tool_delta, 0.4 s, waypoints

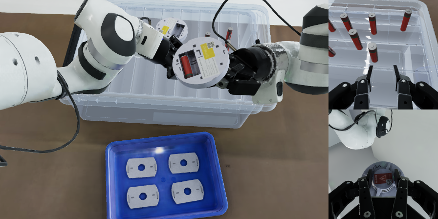R 64 455 336, -77 -44 -46, 56 -12 -82, 45. L 75 707 540, 77 64 0, 0 -1 -100, 36. Camera 910, -1 87 50, 100 1 0

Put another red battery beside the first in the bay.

R500500500500500500460 L513484489500509501499
